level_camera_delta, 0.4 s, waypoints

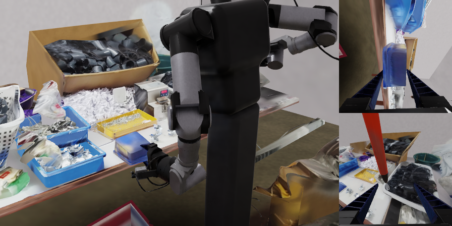R 225 552 1917, -86 24 45, 46 1 89, 103. L -105 786 1475, -63 7 77, -9 -100 1, 66. Camera 816, 0 38 92, 100 0 0

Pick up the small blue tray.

L498499500500500500455
